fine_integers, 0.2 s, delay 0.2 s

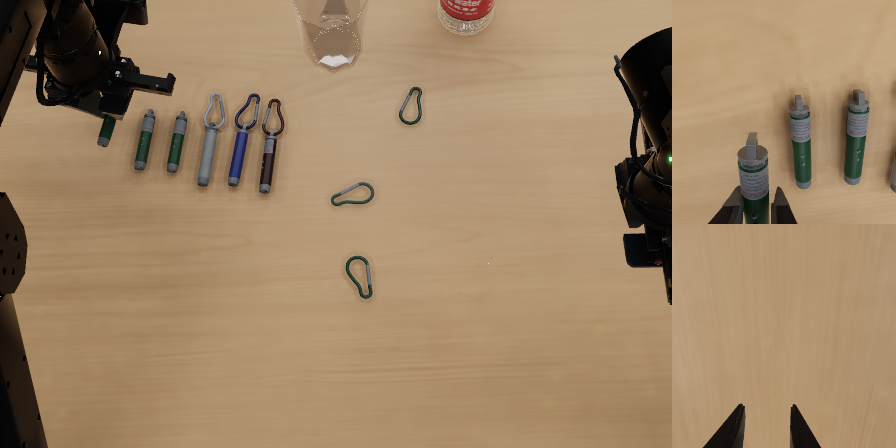R 261 -240 103, 0 1 -100, -100 1 0, 19. L 430 274 60, -2 0 -100, -23 -97 0, 12. Camera 0 2 864, 35 4 -94, -2 -100 -5
26128,-24032,10328,-22117,22303,115,1922,43035,27437,5997,-31188,3634,382,1180

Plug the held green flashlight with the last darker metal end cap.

26170,-24042,10327,-22155,22263,114,2028,42866,28606,4065,-31305,2021,1316,0
